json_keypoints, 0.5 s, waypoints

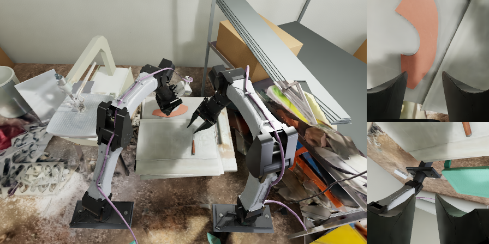R 276 -66 183, -12 51 -85, -53 -76 -38, 29. L 447 51 59, 11 -32 -94, -93 -37 1, 54. Camera -91 -28 811, 53 0 -85, 2 -100 1
{"right": {"points": [291.3, -127.7, 285.2, 289.5, -47.8, 192.3, 263.1, -85.2, 173.8]}, "left": {"points": [433.4, 89.2, 171.8, 412.8, 36.9, 59.5, 481.1, 64.2, 58.4]}}

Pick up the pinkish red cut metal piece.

{"right": {"points": [296.7, -126.1, 277.5, 290.4, -43.2, 187.6, 262.1, -79.7, 169.6]}, "left": {"points": [435.1, 81.3, 173.6, 413.4, 27.8, 62.2, 482.6, 51.5, 61.4]}}
